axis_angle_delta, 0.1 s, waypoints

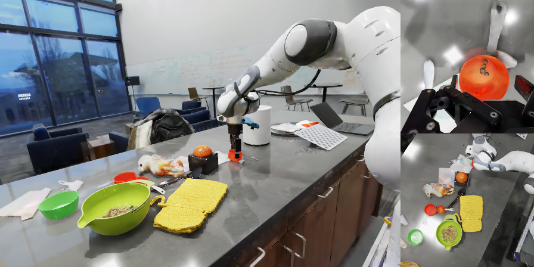R 659 -266 31, 3 -1 -100, -78 63 -3, 88. Camera 27 482 412, 74 -62 -26, -65 -75 -7

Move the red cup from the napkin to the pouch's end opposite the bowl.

position: 0.2 -0.4 -0.4; rotation: -0.85 -0.43 0.29 1.5; gripper: 4.8
